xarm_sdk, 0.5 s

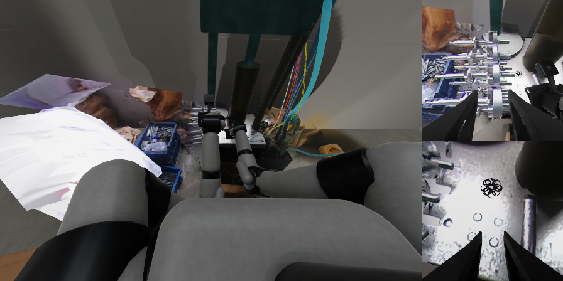R 675 -82 30, 62 17 -77, 26 -96 0, 29. L 586 61 235, 87 2 -50, 2 -100 0, 41. Base. Camera 64 59 605, 69 -2 -72, 0 -100 3
right.set_servo_cartesian([675.2, -82.0, 30.4, -180.0, -39.9, 15.2])
right.set_gripper_position(274)
left.set_servo_cartesian([585.6, 60.5, 235.3, -179.8, -60.2, 0.8])
left.set_gripper_position(387)
base.move(0.0, 0.0, 0.0)

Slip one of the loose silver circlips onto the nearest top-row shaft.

right.set_servo_cartesian([672.4, -83.6, 26.5, -179.7, -39.5, 14.9])
right.set_gripper_position(282)
left.set_gripper_position(401)
base.move(-0.1, 0.0, 0.0)
